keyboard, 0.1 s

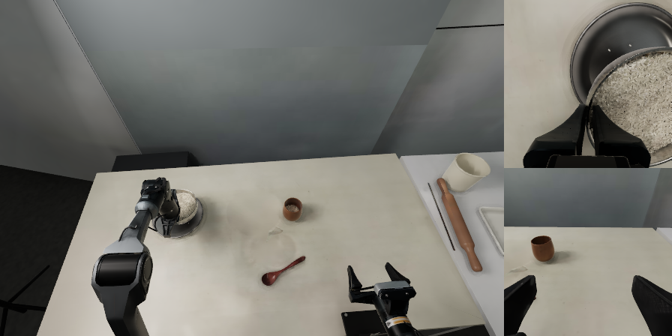R 308 744 240, -8 27 96, 100 2 8, 100. L -283 825 437, -2 100 9, -3 -9 100, 7. Camera 914, -2 78 63, 100 2 0

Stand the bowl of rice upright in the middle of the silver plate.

L> a2 f1 w2 x7
